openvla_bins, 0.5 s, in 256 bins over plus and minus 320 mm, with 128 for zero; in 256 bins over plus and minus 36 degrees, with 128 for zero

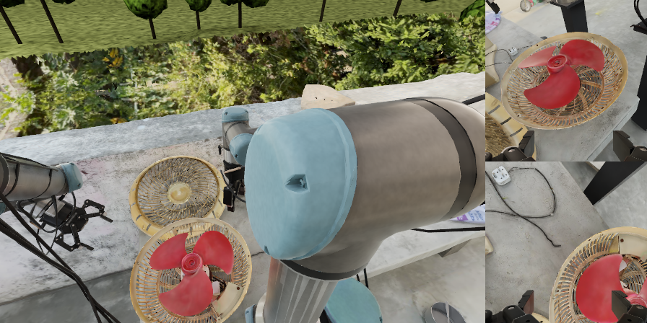R -21 139 810, -1 87 50, -35 47 -81, 88. L -442 234 758, 71 59 40, -34 77 -53, 88. Camera 937, 0 -76 -65

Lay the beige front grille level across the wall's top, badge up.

90 86 142 141 69 73 255 128 128 128 128 128 127 255
